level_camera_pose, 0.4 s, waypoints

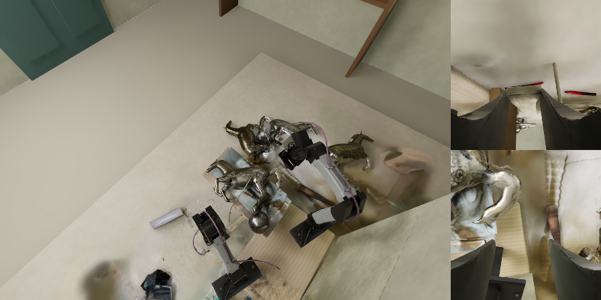R 325 1050 521, -25 90 36, 72 -7 69, 60. L 4 1432 247, 24 95 18, -61 1 79, 33. Camera 1257, 0 87 49, 100 0 0
R581763380475590536572493569060 L501858312524595518439501579033

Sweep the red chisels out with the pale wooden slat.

R581763380475590536573493569060 L496860317520596522437496578000
